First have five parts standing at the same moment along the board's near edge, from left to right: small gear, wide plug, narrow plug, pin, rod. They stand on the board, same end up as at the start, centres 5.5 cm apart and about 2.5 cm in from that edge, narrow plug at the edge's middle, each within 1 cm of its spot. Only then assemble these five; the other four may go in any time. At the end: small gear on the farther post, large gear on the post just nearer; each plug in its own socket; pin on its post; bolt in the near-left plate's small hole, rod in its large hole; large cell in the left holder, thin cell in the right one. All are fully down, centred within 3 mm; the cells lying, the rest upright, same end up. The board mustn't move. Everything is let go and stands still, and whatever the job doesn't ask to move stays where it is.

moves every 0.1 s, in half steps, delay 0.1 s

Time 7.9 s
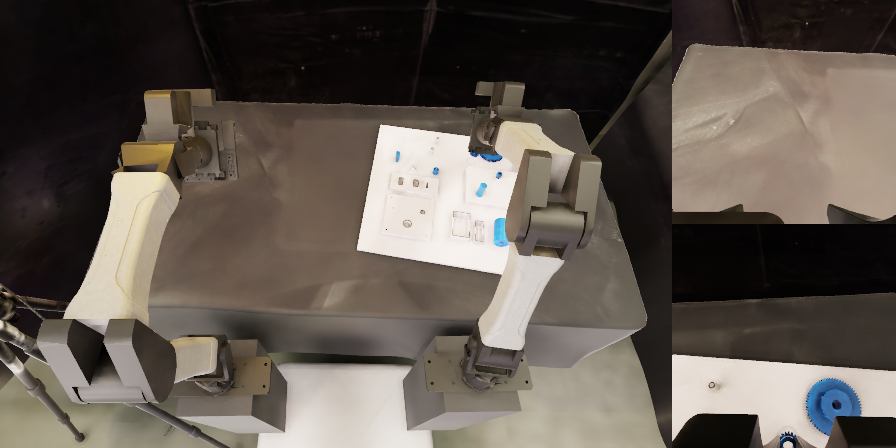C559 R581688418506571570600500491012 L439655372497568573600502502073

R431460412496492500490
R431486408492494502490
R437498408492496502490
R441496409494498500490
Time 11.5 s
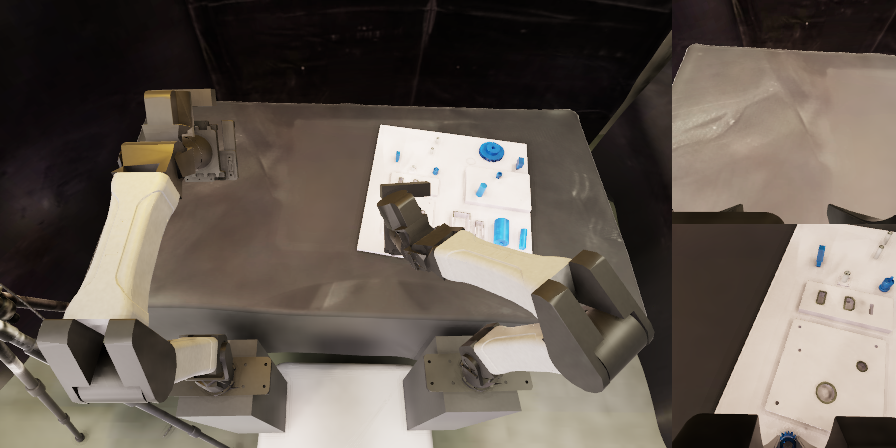C559 R530697359490572569599501512012 L439655372497568573600502502073

hold
hold
hold
hold
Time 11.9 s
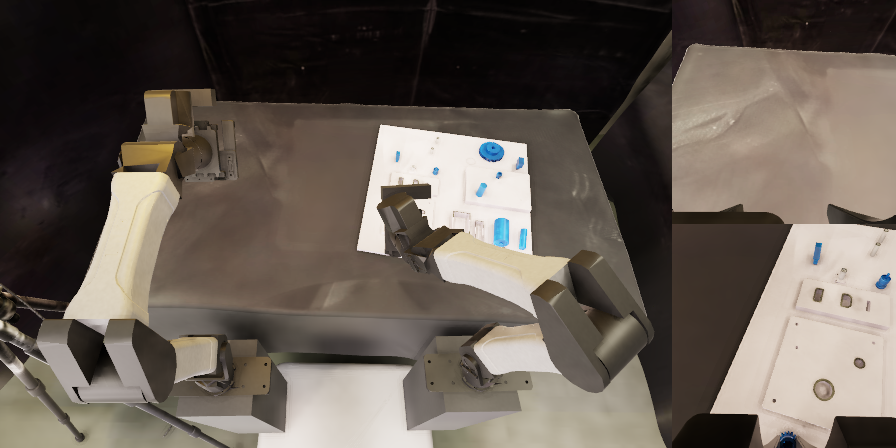C559 R530698358491572569599501511012 L439655372497568573600502502073

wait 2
R500500498500500500517
R500500498500500500517
R500500498500500500516
hold
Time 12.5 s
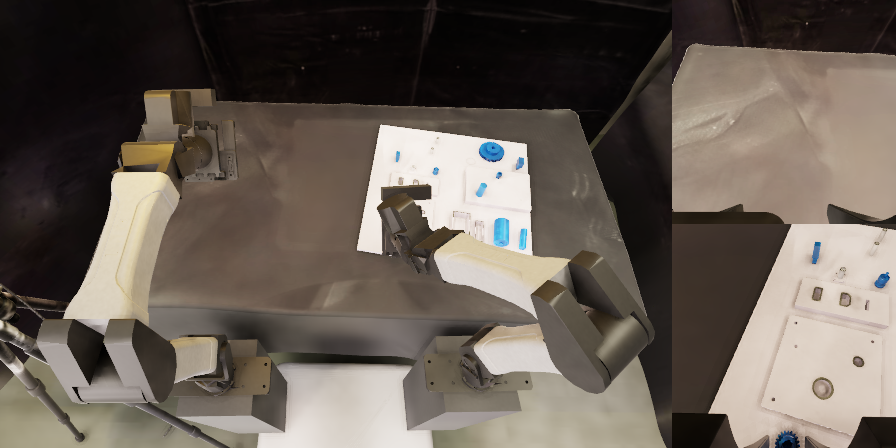C559 R531698358492572569599501511030 L439655372497568573600502502073

hold
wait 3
R500488500
R500478500
R500466500
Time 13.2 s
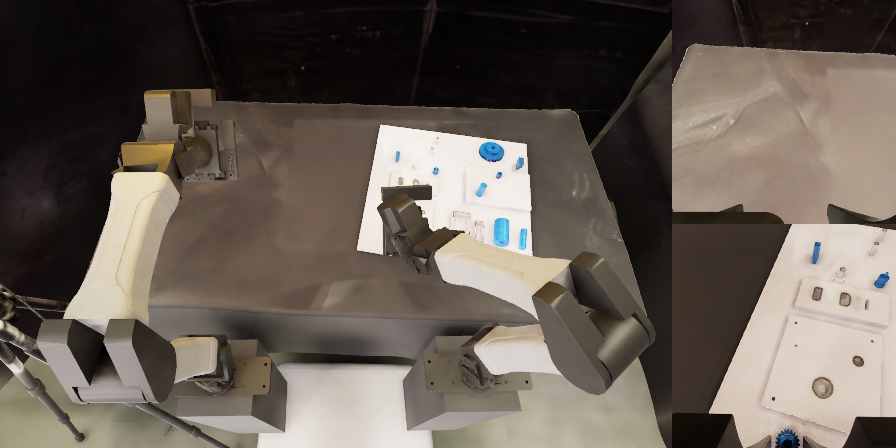C559 R531698358492572569599501511027 L439655372497568573600502502073

R498454504
R499434524500502500500
R500422542500506500500
R504432564500508500500
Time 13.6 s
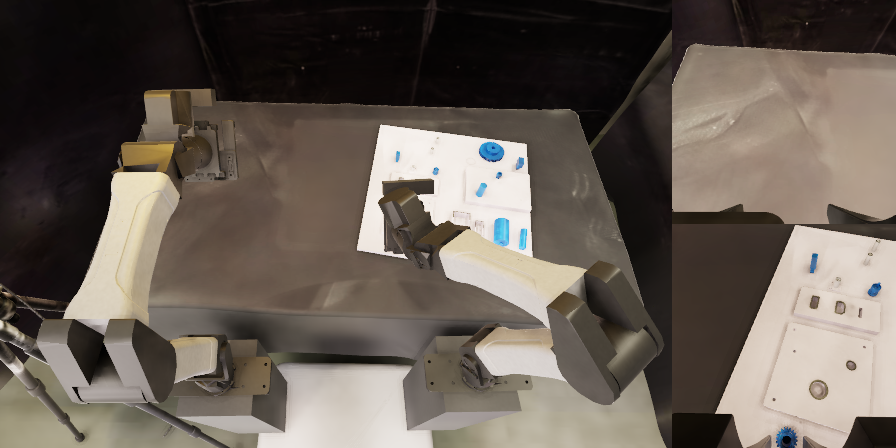C559 R530691359492571570599501511027 L439655372497568573600502502073

R512454579498508498500
R516484577492506496500
R512504577490502493500
R505506582492500496500
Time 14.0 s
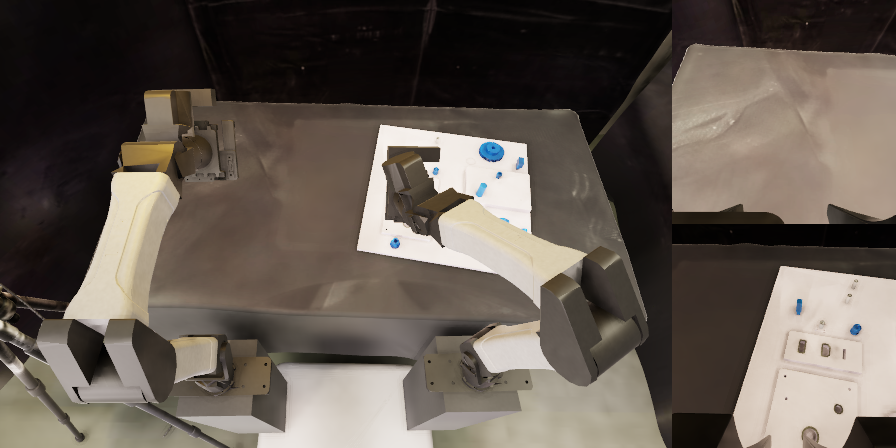C559 R532682371497569572600502503027 L439655372497568573600502502073

R501504586494500498500
R501506592498500500500
R501506596500500502500
R501510596500500502500
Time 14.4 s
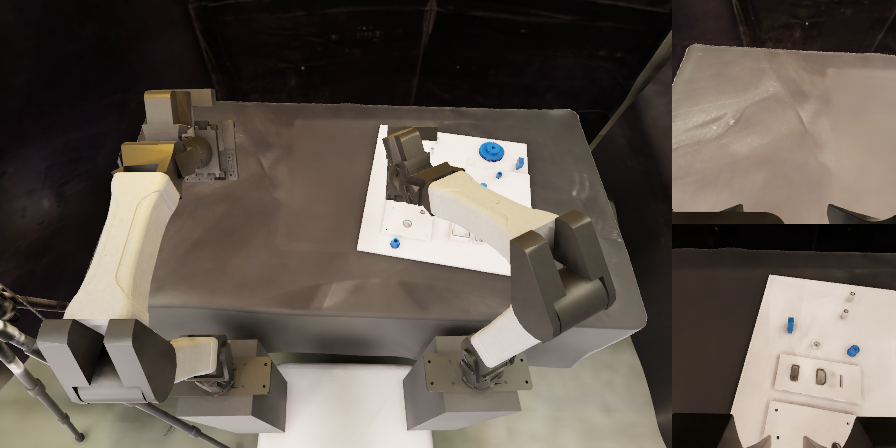C559 R534684383501572570600499499027 L439655372497568573600502502073

R500510602502502504500
R498510606504502504500
R498512604504502504500
R499514596
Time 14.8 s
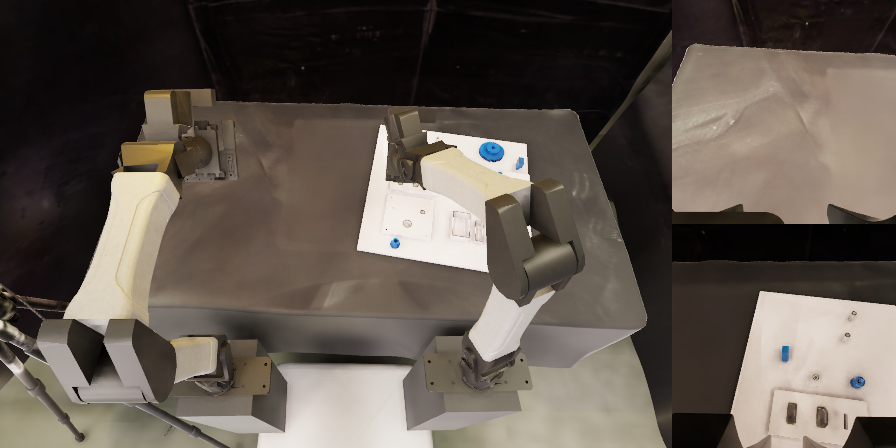C559 R535686397504573569600499495027 L439655372497568573600502502073

R499514584
R500512572504498502500
R501510562
R499510554
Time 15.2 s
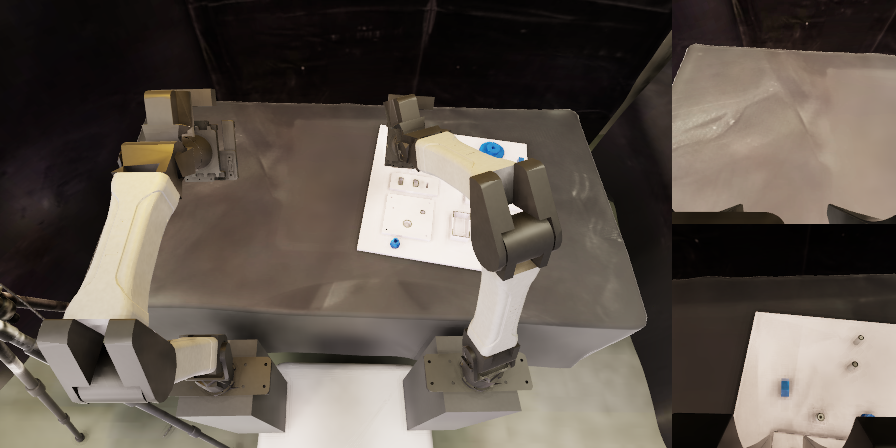C559 R535688407505572569600500493027 L439655372497568573600502502073

R501510548
R502510542
R502514534
R500518528
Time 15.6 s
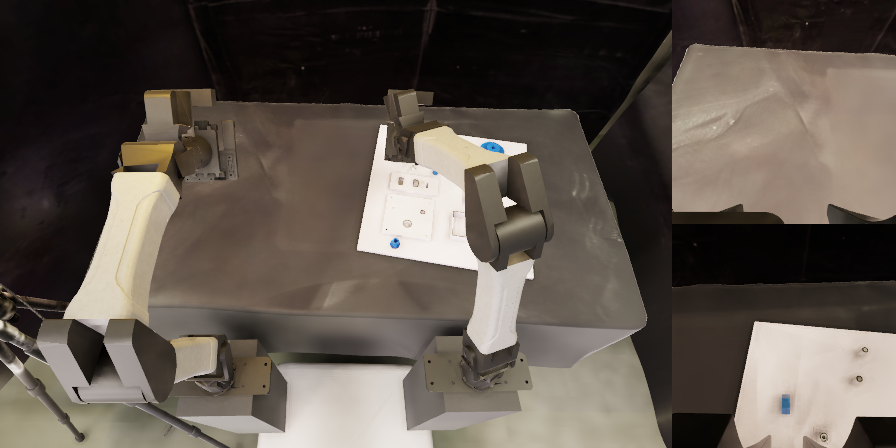C559 R535689411505572569600500493027 L439655372497568573600502502073

R499522524
R499526524
R499526522
R501524518
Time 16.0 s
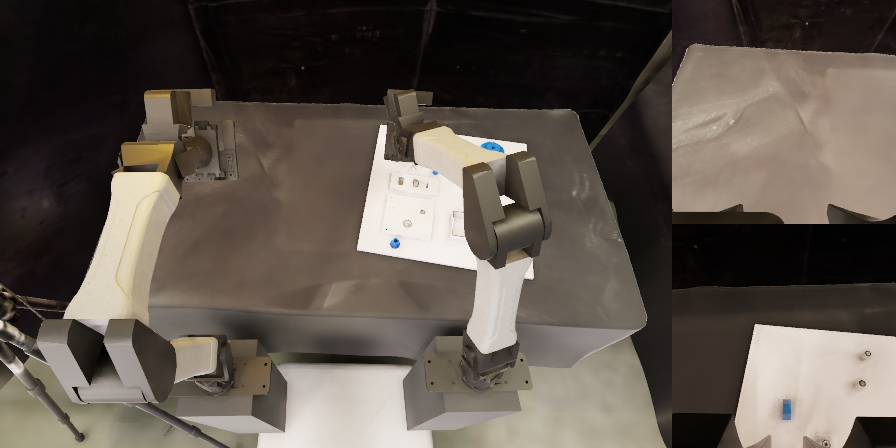C559 R535690413504571570600500493027 L439655372497568573600502502073

R501522514
R503520514
R503520512
R503522512
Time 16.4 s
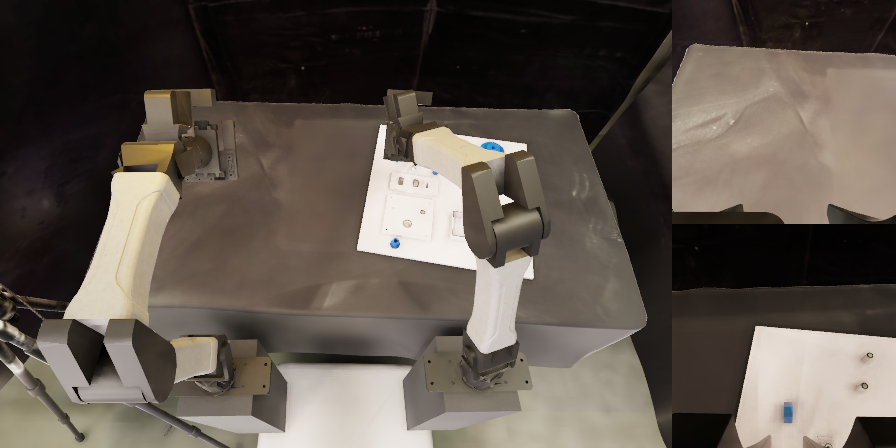C559 R535690413504571571600501494027 L439655372497568573600502502073

R503520510
R502512508
R498502504
R496494504
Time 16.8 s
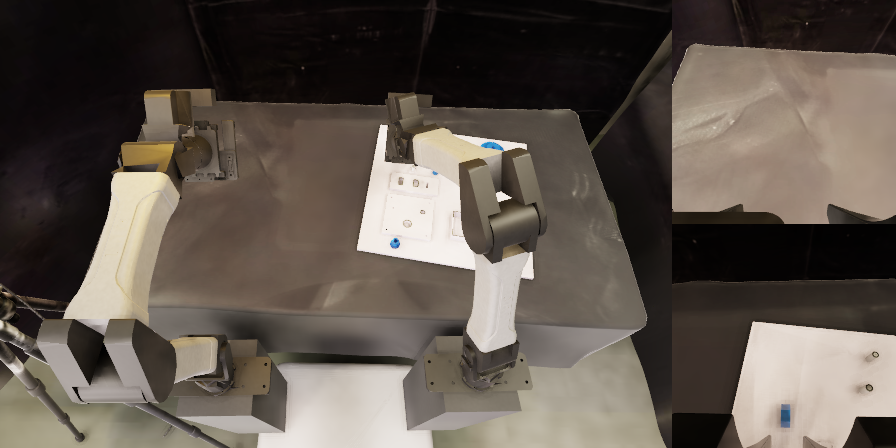C559 R535694414503572569600500495027 L439655372497568573600502502073

R498492504
R498494502
R498494502
R500494502
R500494502
R500494502
R500494502
R500494502
R500496500
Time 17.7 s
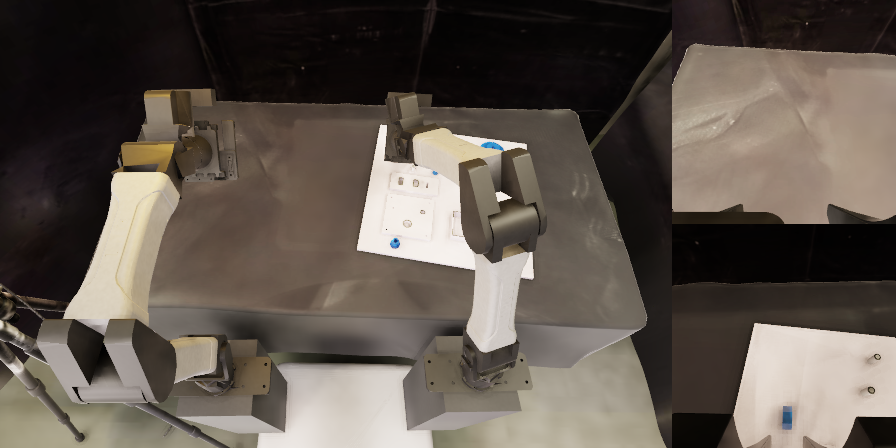C559 R535693415503572570600501495027 L439655372497568573600502502073

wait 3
R501502510
R503506520500502500500
R503508526
R507520520
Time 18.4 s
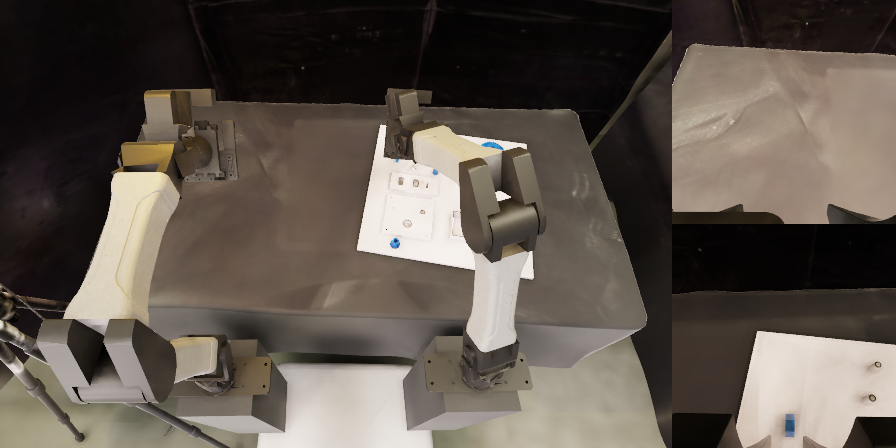C559 R534691417502570572600502495027 L439655372497568573600502502073

R510532509494502498500
R508536502492502498500
R506536502494502498500
R506534504
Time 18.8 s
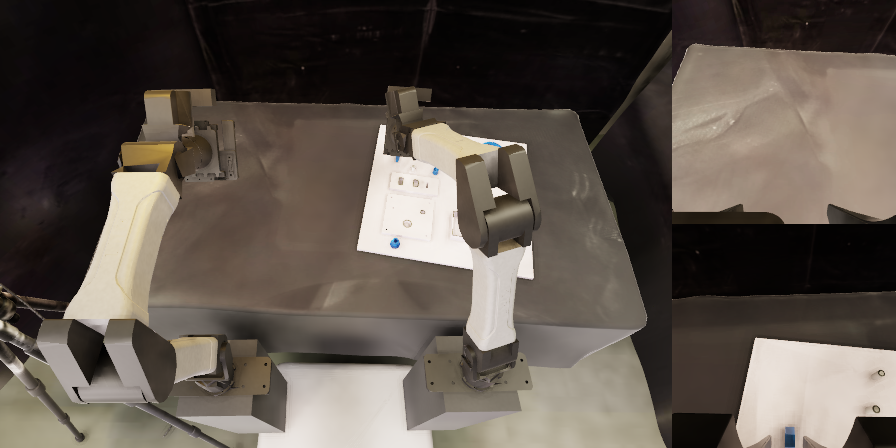C559 R535693419503570571600502494027 L439655372497568573600502502073

R506532506
R506526506
R506520506
R506514504
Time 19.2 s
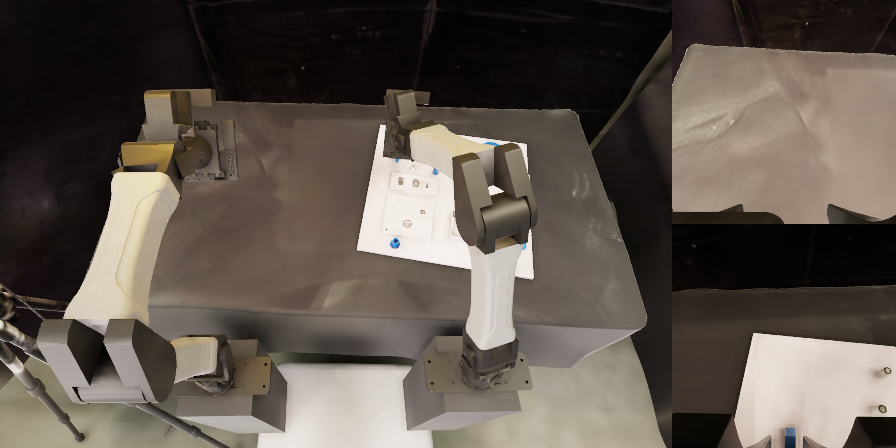C559 R535696419503571570600501494027 L439655372497568573600502502073

R506512504
R506512504
R506514504
R506512502
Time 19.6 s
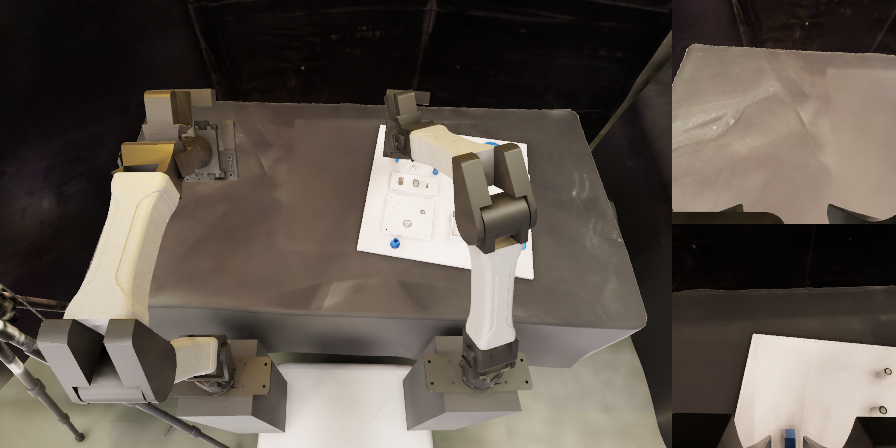C559 R535696420503571570600501494027 L439655372497568573600502502073

R504510500
R502504500
hold
hold
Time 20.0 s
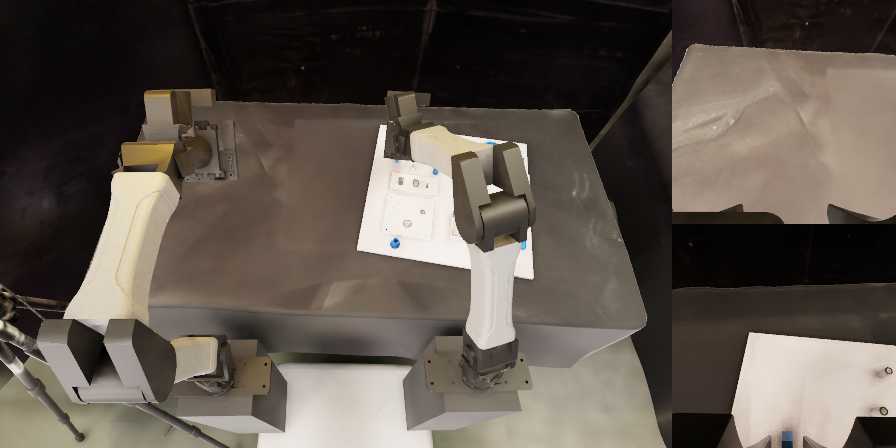C559 R535697420504571570600501494027 L439655372497568573600502502073

R500502500500500498473
R500502498500500498473
R500502498500500498485
R500502498500500500494
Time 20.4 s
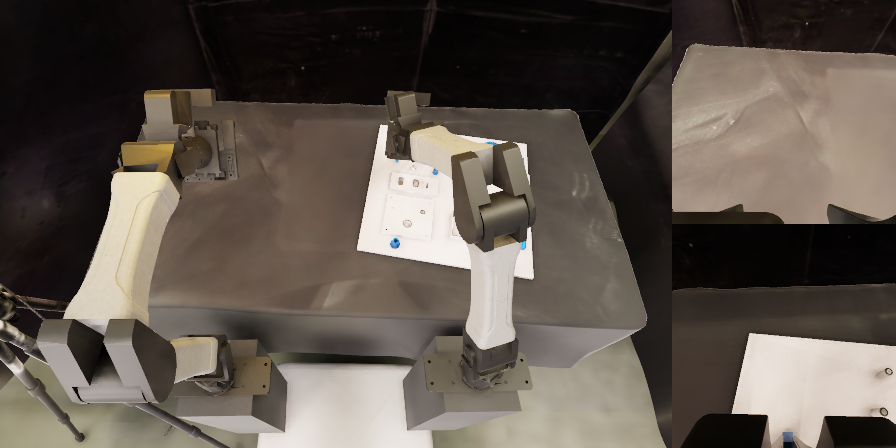C559 R535697420504571570600501494007 L439655372497568573600502502073

R500502498498500500494
R500502498498500500494
R498486496
R498470496
R498450496
R498432496
R508430466
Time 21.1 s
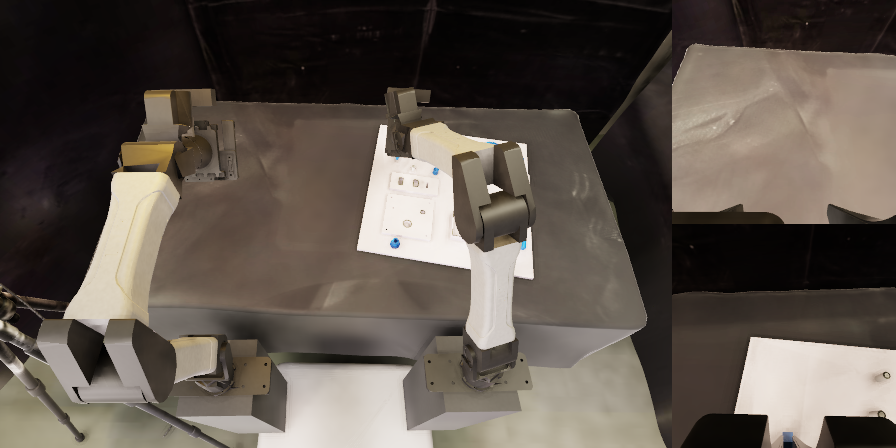C559 R535695421504571570600501494007 L439655372497568573600502502073

R518432435500502500494
R520446435
R522456423
R524468421500504500494
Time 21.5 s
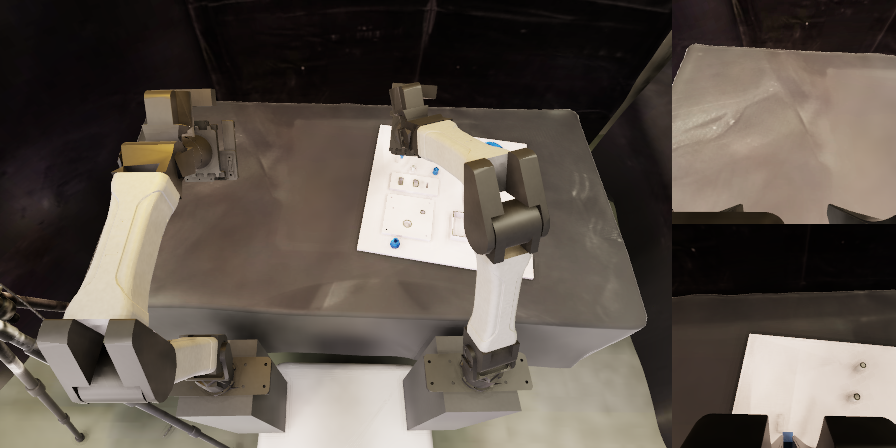C559 R537688415504571570600500493007 L439655372497568573600502502073

R527480405
R527476407
R527472411504506502494
R525472417506506504494
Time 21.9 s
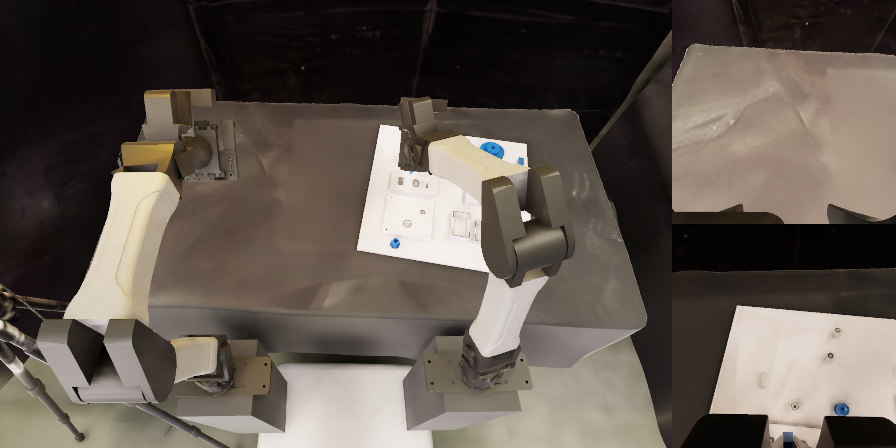C559 R543687400507574567600498492007 L439655372497568573600502502073

R525476417508506504494
R523482417508506504494
R523484417506506504494
R523488417506506504494
